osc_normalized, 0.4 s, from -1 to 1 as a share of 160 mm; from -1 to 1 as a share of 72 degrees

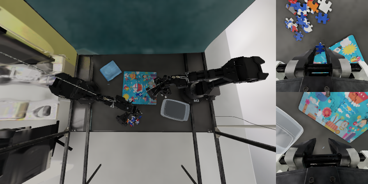R 3 -166 107, 0 -2 -100, 83 56 -1, 34. L -147 46 57, 0 -1 -100, 64 77 -1, 25. Camera -156 -10 807, 20 2 -98, 0 -100 -2

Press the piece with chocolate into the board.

[0.071, -0.273, 0.080, 0.002, -0.008, -0.381, -0.12, 0.172, -0.112, -0.015, 0.002, 0.001, 0.521, 0.43]
